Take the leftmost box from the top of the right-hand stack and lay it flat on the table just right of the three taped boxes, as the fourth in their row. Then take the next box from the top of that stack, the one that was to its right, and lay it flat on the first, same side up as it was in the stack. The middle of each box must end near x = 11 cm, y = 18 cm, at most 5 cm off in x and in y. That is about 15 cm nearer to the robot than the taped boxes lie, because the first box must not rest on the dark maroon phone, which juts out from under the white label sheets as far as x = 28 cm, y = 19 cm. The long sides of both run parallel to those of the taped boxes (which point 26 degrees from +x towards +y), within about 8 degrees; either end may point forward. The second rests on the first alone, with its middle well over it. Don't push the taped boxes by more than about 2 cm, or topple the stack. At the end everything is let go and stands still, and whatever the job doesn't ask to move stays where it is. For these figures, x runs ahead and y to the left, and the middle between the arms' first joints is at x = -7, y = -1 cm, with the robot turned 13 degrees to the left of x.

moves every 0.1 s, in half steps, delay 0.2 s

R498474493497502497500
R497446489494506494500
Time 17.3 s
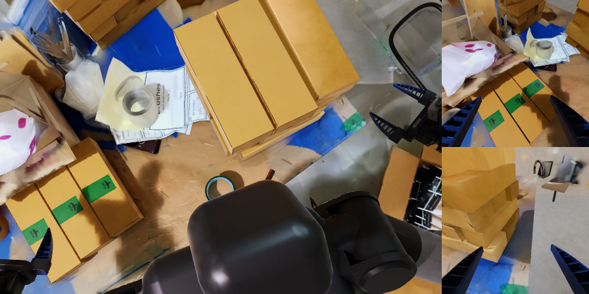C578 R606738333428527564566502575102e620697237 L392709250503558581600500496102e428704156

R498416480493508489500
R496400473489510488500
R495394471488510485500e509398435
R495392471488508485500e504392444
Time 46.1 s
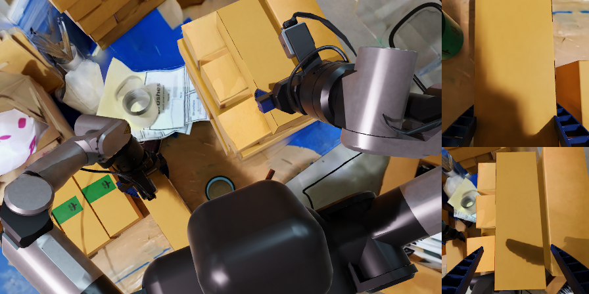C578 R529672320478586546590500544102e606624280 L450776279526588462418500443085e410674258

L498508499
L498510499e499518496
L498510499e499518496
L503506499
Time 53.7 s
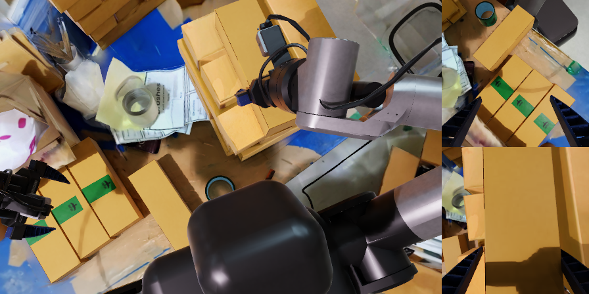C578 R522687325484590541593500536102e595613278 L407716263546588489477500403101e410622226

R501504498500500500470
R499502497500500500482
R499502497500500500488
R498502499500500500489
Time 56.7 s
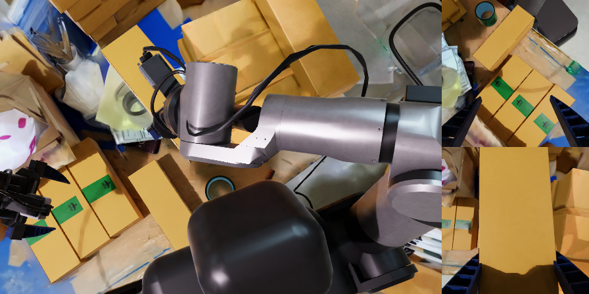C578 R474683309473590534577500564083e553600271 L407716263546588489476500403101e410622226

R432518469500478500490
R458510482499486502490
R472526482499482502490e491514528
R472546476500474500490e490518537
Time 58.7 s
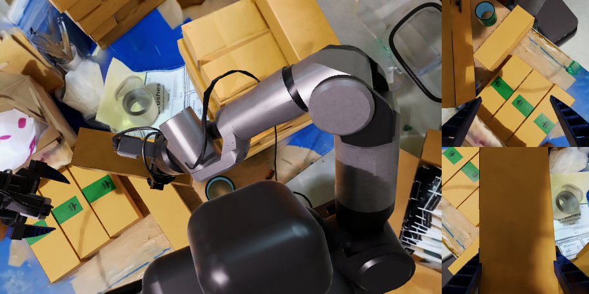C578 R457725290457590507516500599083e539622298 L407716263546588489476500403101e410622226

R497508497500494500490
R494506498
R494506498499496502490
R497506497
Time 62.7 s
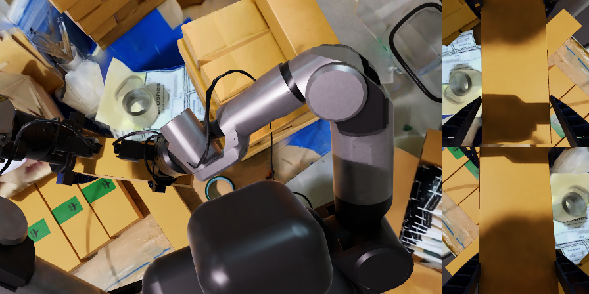C578 R457728289456590505512500599085e539627303 L425725293546589495488500401101e416628246

L505508497
L505508497
L505508497
L505508497
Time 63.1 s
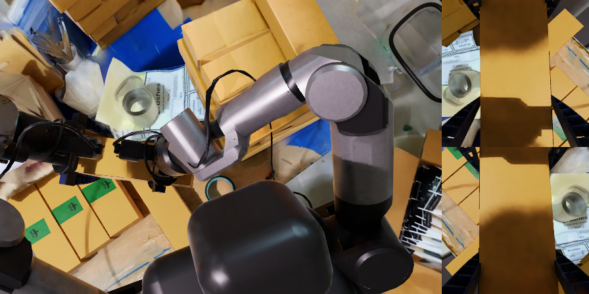C578 R457728289456590505512500599086e539627303 L426727293546588495488501401101e415629246

L507508498e487508494
L507506498e487508494
L506506500
L504506499
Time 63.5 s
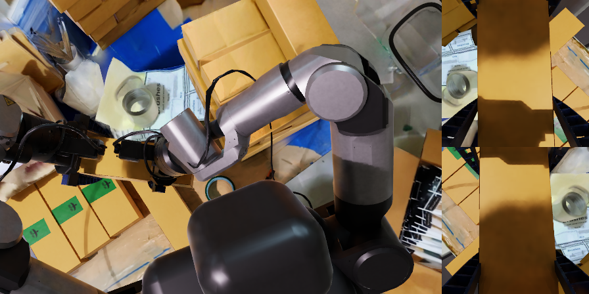C578 R457728289456590505512500599086e539627303 L426728293546588495488501401101e414630245

L505506497
L505506497
L505508497
L505506497
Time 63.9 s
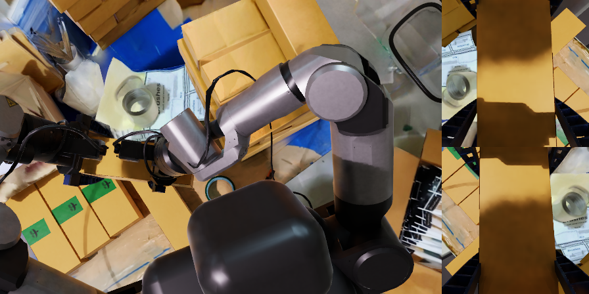C578 R457728289456590505512500599086e539627303 L427729293546588495488501401101e413630245

L505504497498500499470
L503502499498500499470e493506496
L502500501500500500483e491506495
L503500499501500498486
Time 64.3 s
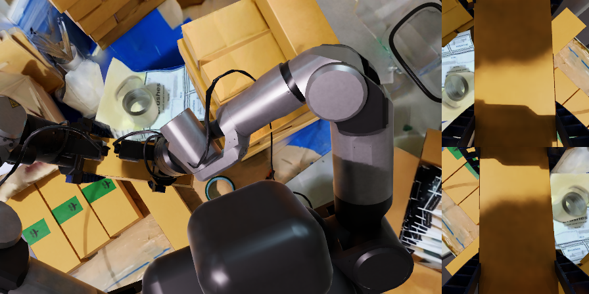C578 R457728289456590505512500599085e539627303 L427730293546588494488500401088e413631245

L503500499500500500486
L501500498500500500487
hold
hold
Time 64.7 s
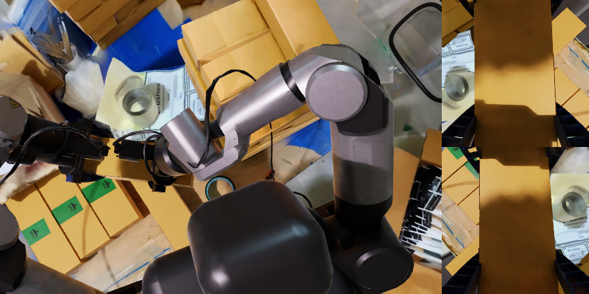C578 R457728289456590505512500599085e539627303 L427730293546588495488500401085e412631245

hold
hold
R500500500500498500519
R500500500500498500519
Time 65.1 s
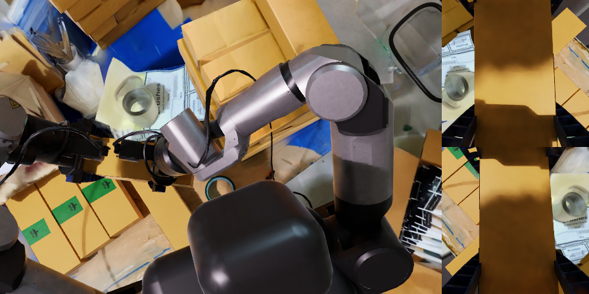C578 R457728289456590505512500599084e539627303 L427730293546588495488500401085e412631245

R500502500500500500513
hold
hold
hold
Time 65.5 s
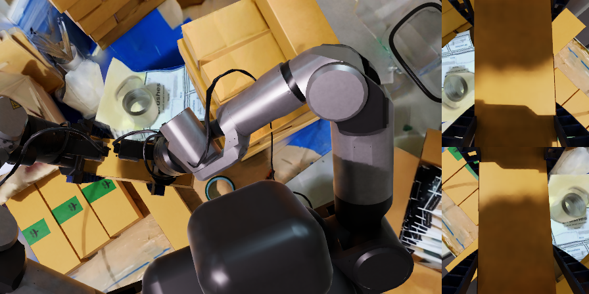C578 R457728289456590505512500599101e540627303 L428730292547588494488500401085e412631245

hold
R513480498
R522460497
R529432501502504501500
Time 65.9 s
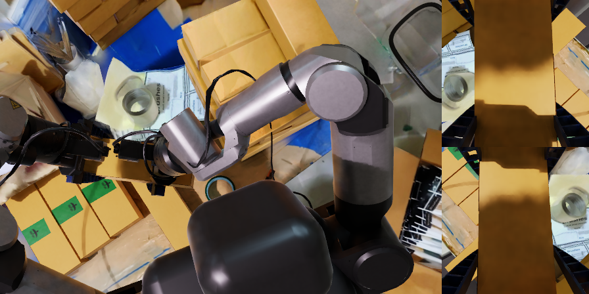C578 R457728289456590505511500599102e541627302 L428730292547588494488500401085e412631245

R539418504502506501500
R544410513501512503500
R548412520501518503500
R547416524502520501500
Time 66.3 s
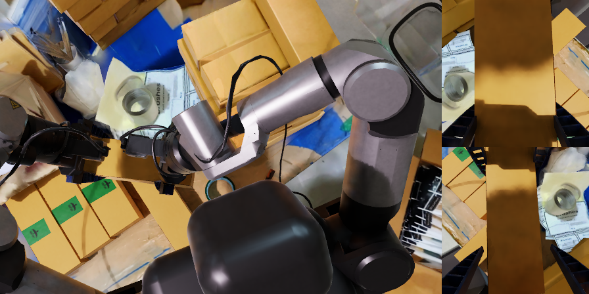C578 R466713290457590507517501599102e553621300 L427730292547588495488500401085e412631245

R544422525502520501500
R535438522501516503500
R526452517501512503500
R515474507502508501500
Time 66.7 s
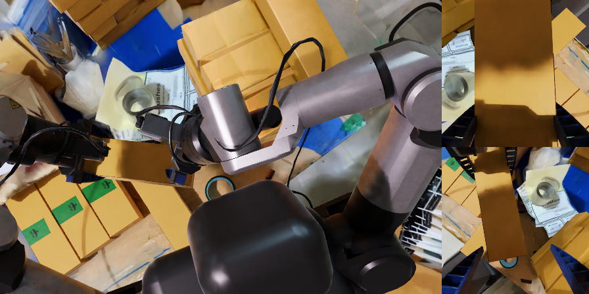C578 R476698294459590513530500595102e565616297 L427730292547588495488500401084e412631245

R501488503
R500496500
hold
hold
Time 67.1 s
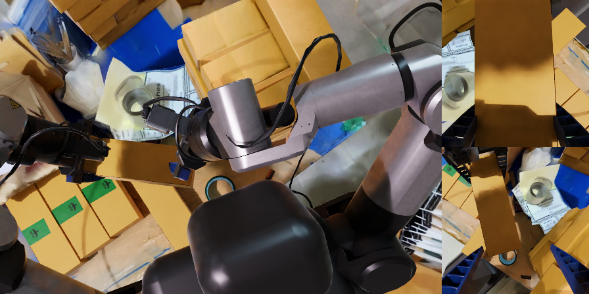C578 R478695295459590515534500594102e568615296 L427730292547588495488500401084e412631245

L506506496498506499490e500504506
L520526484495522503490e501516515
L539552466492540504490e501530528
L557566456491554501490e503542537
L563574451492564499490e503552541
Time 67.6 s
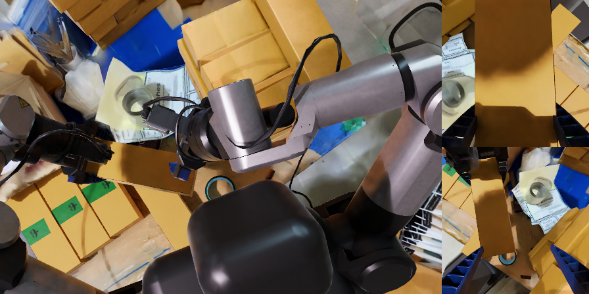C578 R478695295459590515534500594102e568615296 L431735289543589485473498404084e412635248

L566574454497568497490e501560540
L567568463500566494490e501560534
L563556477503556492490e503556530
L552542483504542493490e501546522
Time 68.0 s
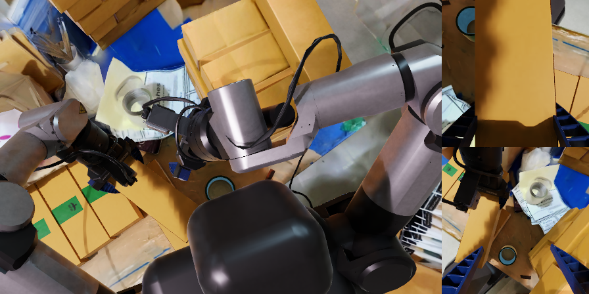C578 R478695295459590515534500594102e568615296 L443749281531589466431496428084e413644255

L534524488504526495490e501528511
L517510493501510496490e501512504
L506504496
L503504497
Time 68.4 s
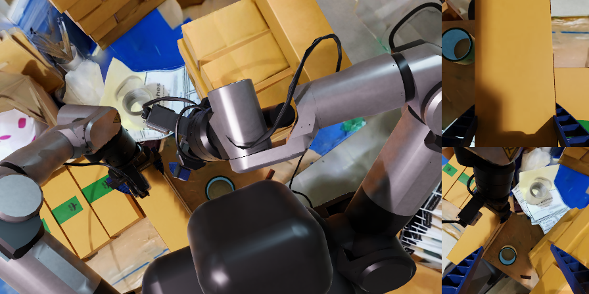C578 R478695295459590515534500594102e568615296 L449755280526589462418500443084e413651258

L503502497
L503502497
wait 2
L501506498
L501510498
L498512499
L497510501
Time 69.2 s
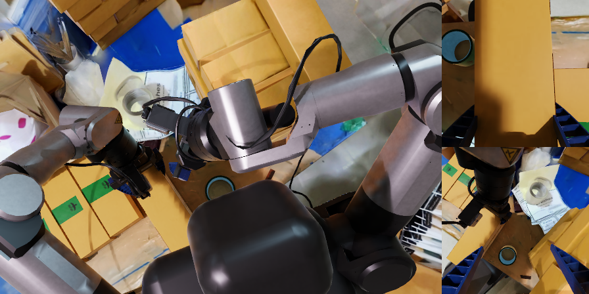C578 R478695295459590515534500594102e568615296 L450756279527588462418501443084e413652258

L497510501
L497508501e491518497
L496508501e489518496
L499506502
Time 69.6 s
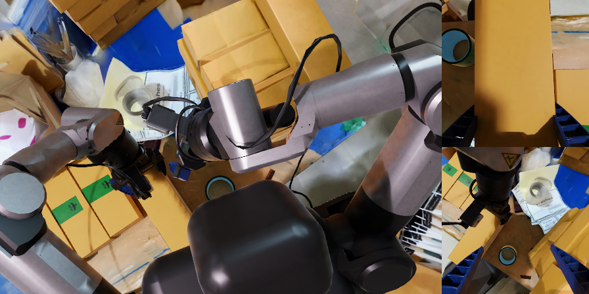C578 R478695295459590515534500594102e568615296 L450758279526589462417500444084e413654259

L499506504
L499506504
L499506504
L497506503
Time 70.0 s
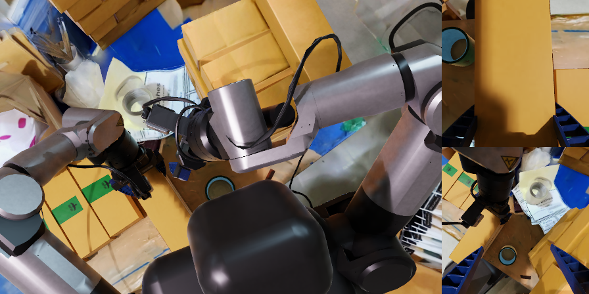C578 R478695295459590515534500594102e568615296 L450759279527588462418500443084e412656258

L497508501e492518497
L499508502e491520497
L499506502
L499506504
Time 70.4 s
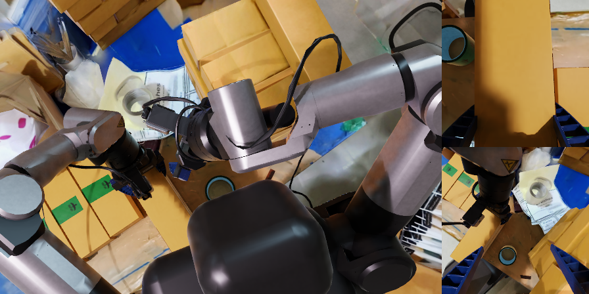C578 R478695295459590515534500594102e568615296 L450760279526589462417500444084e411657258

L497504501
hold
hold
hold
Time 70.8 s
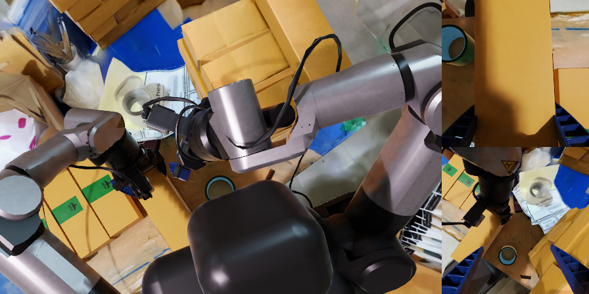C578 R478695295459590515534500594102e568615296 L450761279527588462418500443084e411659258

hold
L497502501500500500519
L497502501500500500519
L499500502500500500513
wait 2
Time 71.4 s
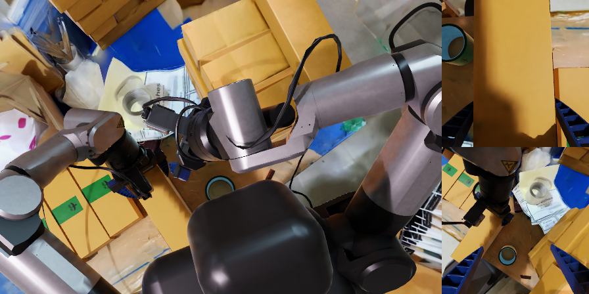C578 R478695295459590515534500594102e568615296 L450761279527588462418500443101e411659258

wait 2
L499488502
L497476503
L498470506
L499474504
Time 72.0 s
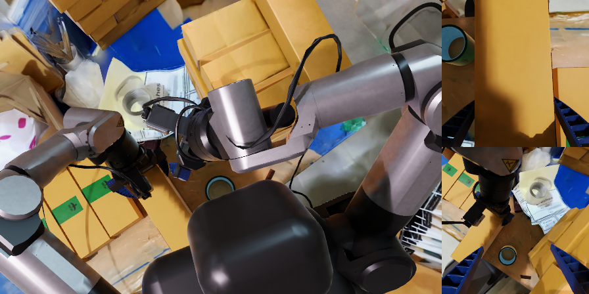C578 R478695295459590515534500594102e568615296 L450760279527588462418500443101e411658258

L499474504
L499472504
L499470504
L499472502
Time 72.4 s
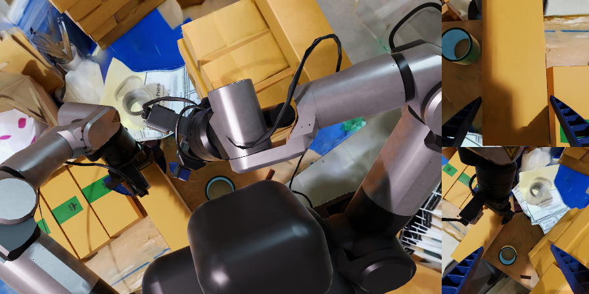C578 R478695295459590515534500594102e568615296 L449754281527588462418500443101e410655257

L499472504
L499478502
L497478503
L497474503
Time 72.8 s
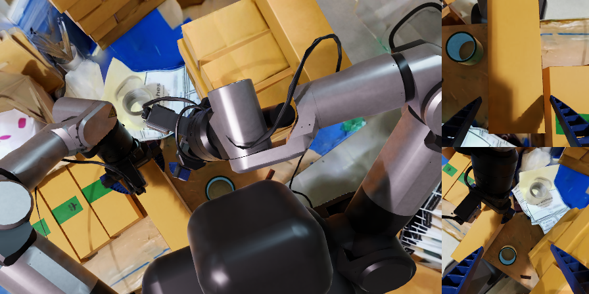C578 R478695295459590515534500594102e568615296 L449749281527588462417500444101e410652256

L498470506
L499480504
L499494502
hold
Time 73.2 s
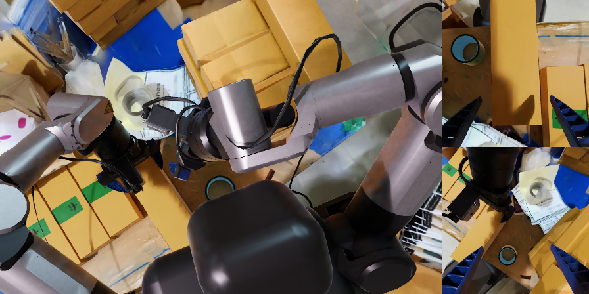C578 R478695295459590515534500594102e568615296 L448744282527588462417501444101e410650255

hold
hold
hold
hold
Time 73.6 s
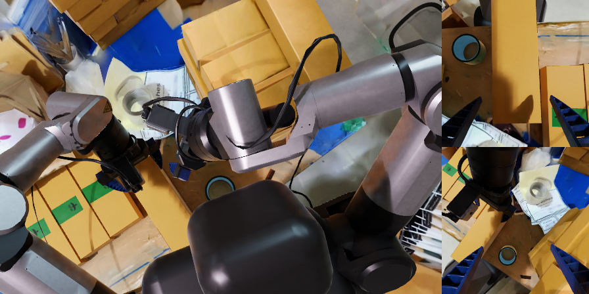C578 R478695295459590515534500594102e568615296 L448744282527589462417501443101e410650255

hold
hold
hold
hold
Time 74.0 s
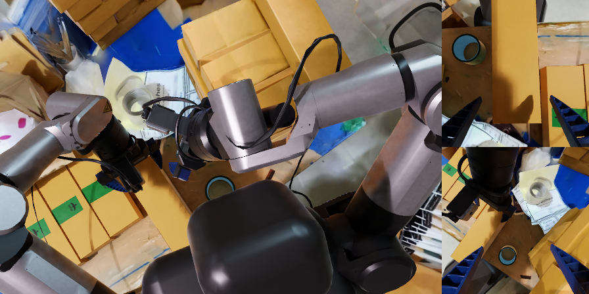C578 R478695295459590515534500594102e568615296 L448744282527588462418501443101e410650255

hold
hold
hold
hold
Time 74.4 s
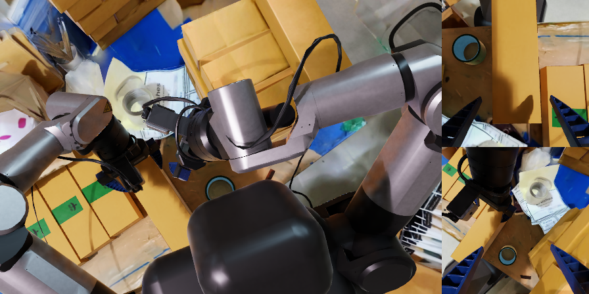C578 R478695295459590515534500594102e568615296 L448744282527588462418501443101e410650255

done
